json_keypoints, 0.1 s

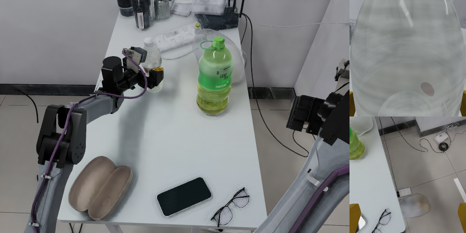R 242 -384 365, 65 -21 -73, -31 -95 -1, 93. L 678 25 125, 79 -60 -11, -60 -80 2, 92. Camera -109 -119 806, 63 5 -78, 5 -100 -3
{"right": {"points": [163.3, -359.0, 452.3, 259.3, -330.0, 365.5, 224.4, -437.4, 364.5]}, "left": {"points": [583.0, 97.0, 138.0, 644.8, -19.5, 125.4, 712.0, 70.5, 123.6]}}

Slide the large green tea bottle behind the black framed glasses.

{"right": {"points": [165.0, -359.2, 450.7, 261.4, -329.7, 364.4, 227.4, -437.3, 363.6]}, "left": {"points": [579.7, 99.4, 143.7, 641.7, -17.2, 131.5, 709.1, 73.5, 130.6]}}
